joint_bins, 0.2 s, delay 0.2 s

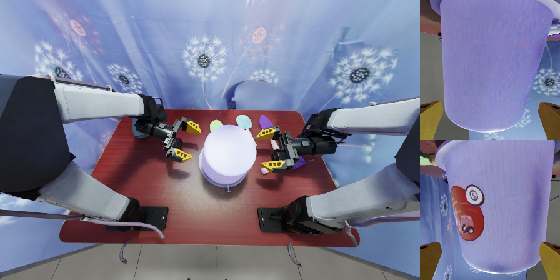R joints -20 100 49 -86 -66 38, 208 -172 126, 4 96 -27, -100 3 -4, 93. L joints -8 103 60 -69 72 -67, 228 68 131, -24 -92 -30, 97 -25 0, 94. Camera 26 5 496, 51 1 -86, 1 -100 -1

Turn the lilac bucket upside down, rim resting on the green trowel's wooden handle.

129 128 128 130 128 129 255 127 130 129 126 128 130 254
